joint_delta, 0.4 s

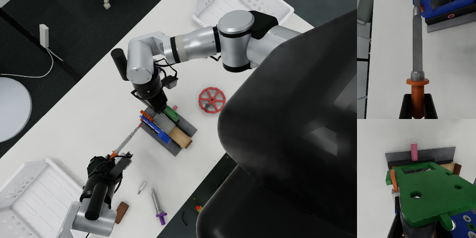R joints -83 -23 63 -55 -84 80 48, 367 0 168, -26 17 -95, -97 -2 26, 44. L joints -46 81 -71 -105 36 10 112, 360 257 151, 47 -41 -78, -86 -2 -51, 16. Camera 170 86 932, 13 -14 -98, -75 -66 0

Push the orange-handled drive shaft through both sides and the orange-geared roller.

R505508503515502493491456 L500500500500500500500484
